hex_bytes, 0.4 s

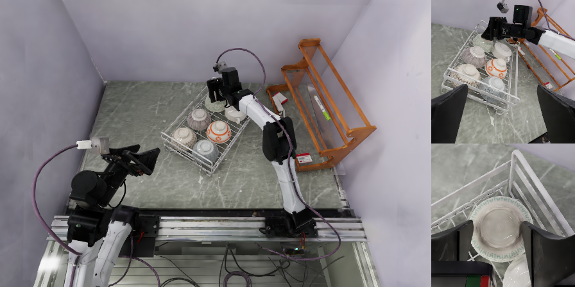R 41 835 782, -38 52 76, 90 1 44, 65. L -188 631 356, 40 -5 91, 79 -48 -38, 91. Camera 957, 4 86 52, 100 -4 0

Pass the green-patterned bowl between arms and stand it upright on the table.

7D87FF8168008008004A4800800800800800800017
